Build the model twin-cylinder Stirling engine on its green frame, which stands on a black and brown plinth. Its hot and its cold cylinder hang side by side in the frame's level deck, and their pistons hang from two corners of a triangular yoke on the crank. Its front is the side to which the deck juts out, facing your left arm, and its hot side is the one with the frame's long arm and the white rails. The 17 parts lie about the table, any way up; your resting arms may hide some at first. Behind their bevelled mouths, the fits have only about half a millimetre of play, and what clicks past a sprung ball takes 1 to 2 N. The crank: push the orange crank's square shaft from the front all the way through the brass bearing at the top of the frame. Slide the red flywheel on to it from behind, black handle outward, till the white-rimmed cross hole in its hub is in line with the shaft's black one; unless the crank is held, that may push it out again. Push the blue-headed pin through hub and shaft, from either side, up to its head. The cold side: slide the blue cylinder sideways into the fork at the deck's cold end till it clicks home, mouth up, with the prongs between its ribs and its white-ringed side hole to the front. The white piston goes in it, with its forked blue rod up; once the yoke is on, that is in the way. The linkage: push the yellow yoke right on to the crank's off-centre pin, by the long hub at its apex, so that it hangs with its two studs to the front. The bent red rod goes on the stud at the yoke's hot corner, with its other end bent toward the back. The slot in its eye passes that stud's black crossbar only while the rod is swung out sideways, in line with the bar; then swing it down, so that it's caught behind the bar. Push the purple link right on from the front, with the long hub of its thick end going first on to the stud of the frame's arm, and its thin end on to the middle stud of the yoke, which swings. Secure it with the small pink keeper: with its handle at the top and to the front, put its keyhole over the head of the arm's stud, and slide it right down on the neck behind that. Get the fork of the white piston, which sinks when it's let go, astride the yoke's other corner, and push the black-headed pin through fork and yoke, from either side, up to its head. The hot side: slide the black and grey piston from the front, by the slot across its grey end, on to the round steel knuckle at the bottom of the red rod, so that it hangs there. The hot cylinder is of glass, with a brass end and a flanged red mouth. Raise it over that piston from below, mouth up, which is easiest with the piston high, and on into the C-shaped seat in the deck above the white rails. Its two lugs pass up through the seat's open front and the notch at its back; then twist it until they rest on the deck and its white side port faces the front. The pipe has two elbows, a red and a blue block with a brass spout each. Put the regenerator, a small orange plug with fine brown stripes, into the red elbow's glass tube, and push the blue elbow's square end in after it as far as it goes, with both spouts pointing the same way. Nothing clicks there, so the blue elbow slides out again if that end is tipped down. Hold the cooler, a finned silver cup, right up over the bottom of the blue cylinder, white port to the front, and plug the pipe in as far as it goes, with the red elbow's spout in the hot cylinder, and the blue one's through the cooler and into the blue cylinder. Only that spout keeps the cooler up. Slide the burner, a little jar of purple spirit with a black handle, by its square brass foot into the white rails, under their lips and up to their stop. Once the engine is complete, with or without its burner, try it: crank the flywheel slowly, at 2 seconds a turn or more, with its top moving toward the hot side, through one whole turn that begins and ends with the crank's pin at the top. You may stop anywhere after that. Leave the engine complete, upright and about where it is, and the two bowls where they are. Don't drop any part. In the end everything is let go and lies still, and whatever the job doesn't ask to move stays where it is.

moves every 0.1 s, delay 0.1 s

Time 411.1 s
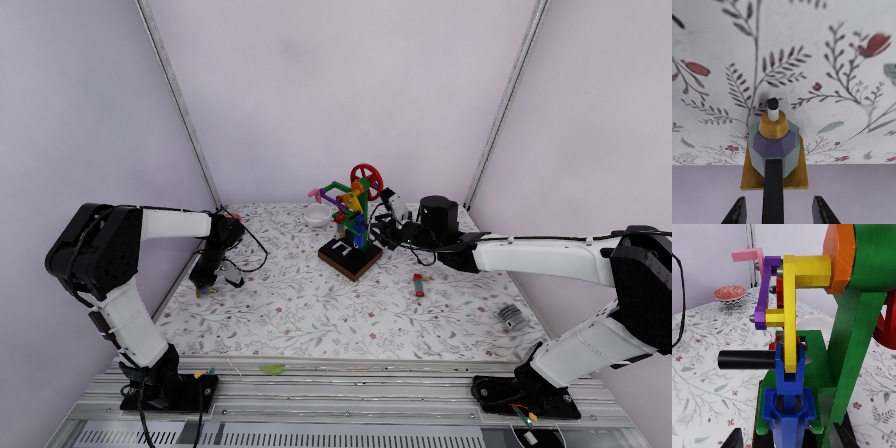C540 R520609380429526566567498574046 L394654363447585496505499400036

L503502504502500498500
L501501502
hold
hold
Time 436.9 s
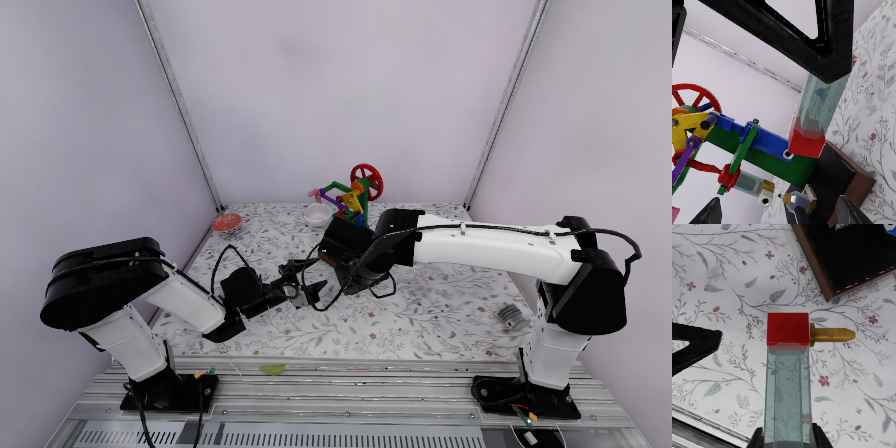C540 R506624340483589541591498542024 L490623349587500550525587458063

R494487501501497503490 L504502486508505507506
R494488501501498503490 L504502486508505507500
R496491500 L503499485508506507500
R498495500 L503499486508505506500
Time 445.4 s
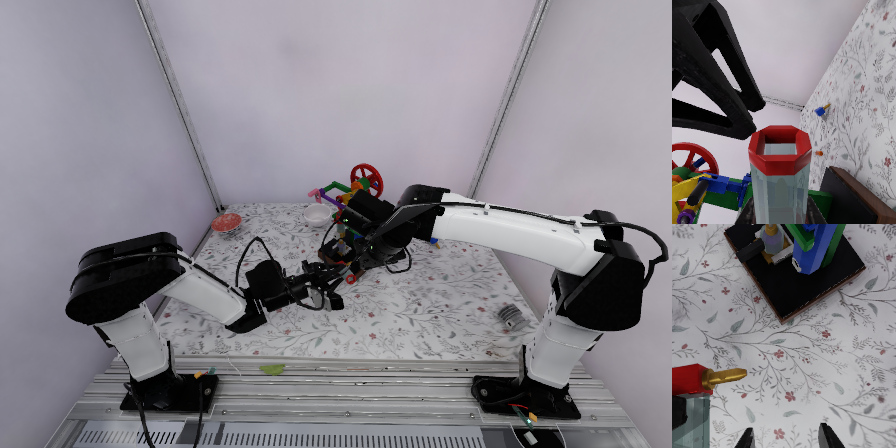C540 R517617353488587548596499526034 L504622349591502542512595471024

R524518543507509501500
R523519543507509501500
R523520542507509500500
R523520541508508500500
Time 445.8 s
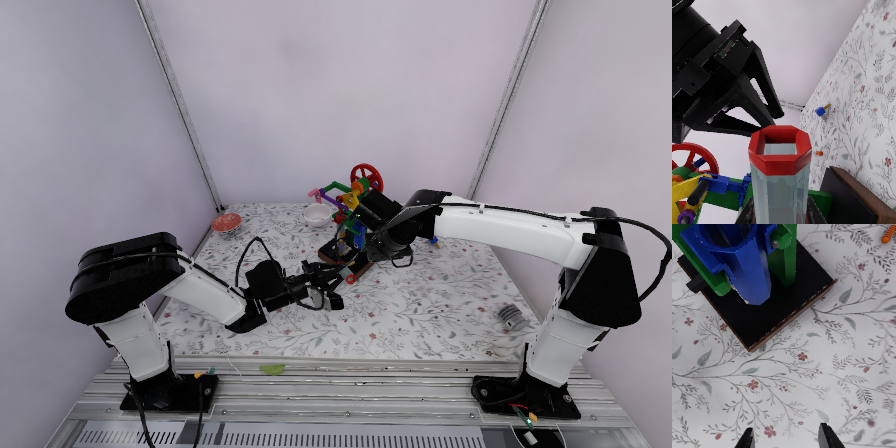C540 R525624365492585551599500516034 L504622349591501542512595471024

R524520541508508500500
R525522541507508499500
R525521542507509499500
R525523542507509499500
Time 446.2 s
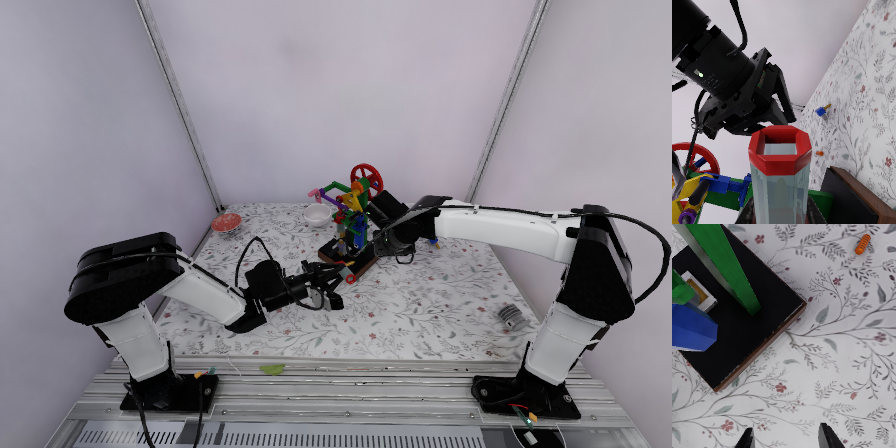C540 R532629376496583556600501506034 L504622349591501542512595471024

R526528542506509498500
R526534541504508497500
R527536541504509497500
R527534541504509497500
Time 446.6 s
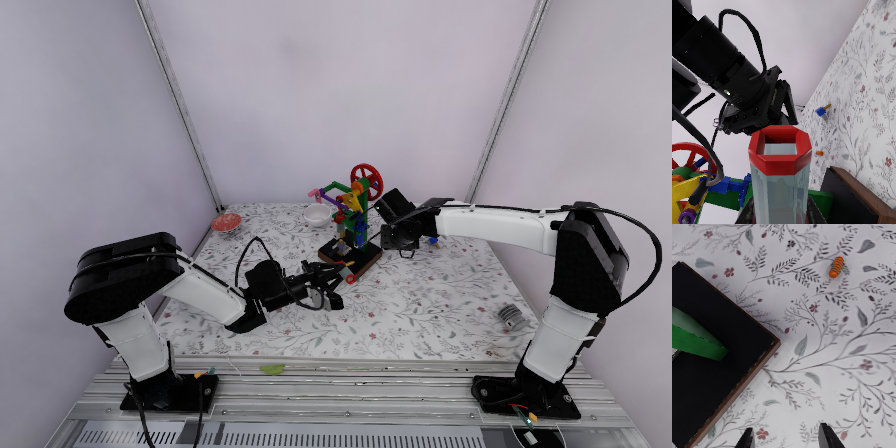C540 R540634387500580560600503496034 L504622349591501542512595471024

R527533540504509497500
R527532541505509497500
R528532541505509497500
R529532540504510497500
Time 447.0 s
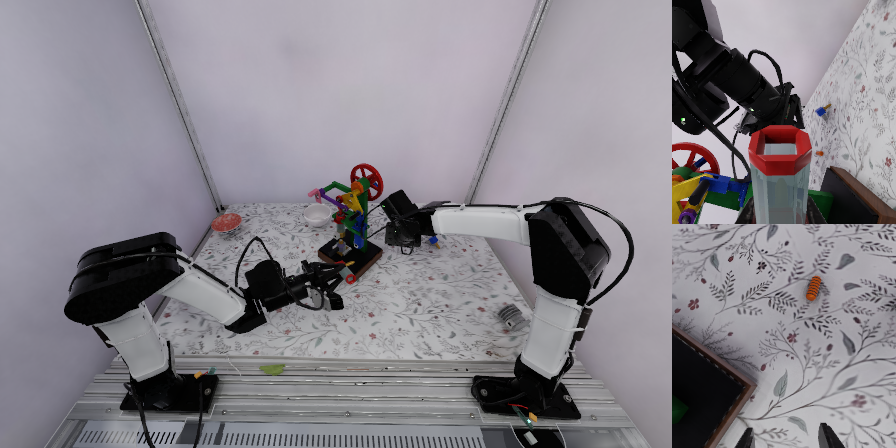C540 R547641399505578563599504487034 L504622349591501542512595471024

R529530541504511497500
R529527542504511497500
R526520543506511498500
R518510537507509499500
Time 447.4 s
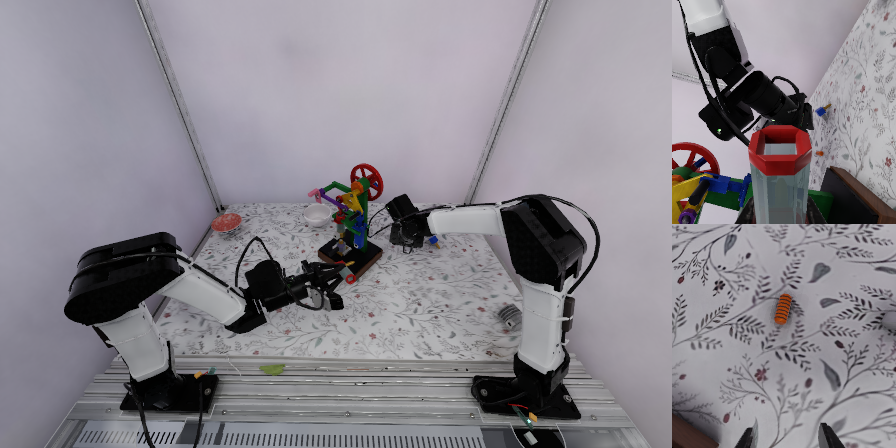C540 R555650408513577562597502477034 L504622349591501542512595471024

R515504535507508500500
R513503531506507500500
R513503530505508500500
R514506526504508499500
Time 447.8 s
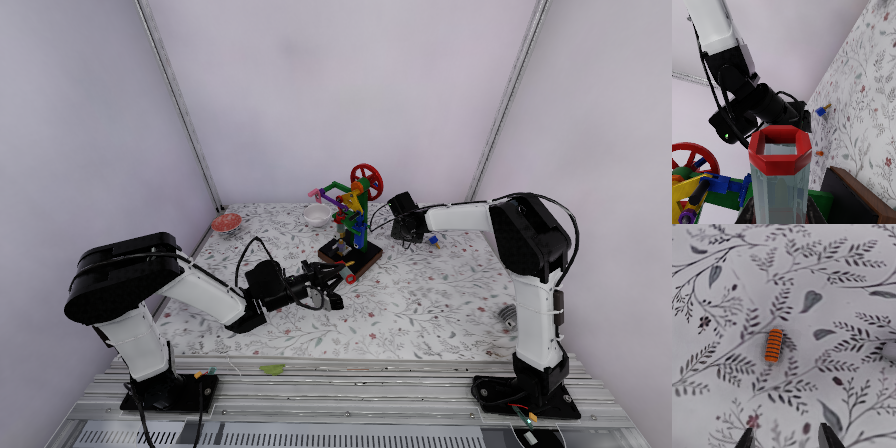C540 R558651417516574565596504471034 L504622349591501542512595471024

R513507522503508499500
R512507519503507498500
R512507517502506498500
R512507516502506498500
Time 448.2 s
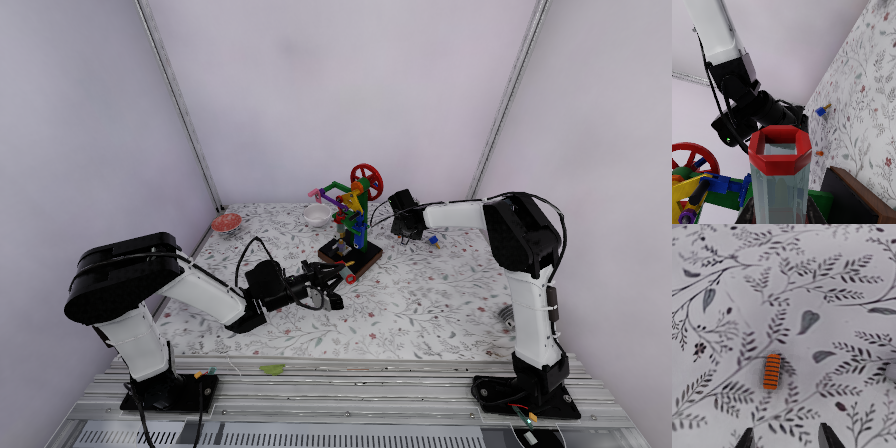C540 R560651422519573566594506467034 L504622349591501542512595471024

R512507516502506499500
R512508515502506499500
R511508512501505498500
R510508510501504498500
